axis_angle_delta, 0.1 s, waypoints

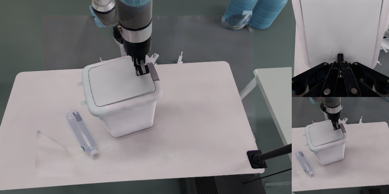R 481 303 359, -1 0 -100, -73 -68 1, 0. Camera 795 474 858, -42 -20 -89, -42 91 -1

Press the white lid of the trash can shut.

position: 0.0 0.1 -1.1; rotation: 0.87 -0.45 -0.18 0.1; gripper: 0.0
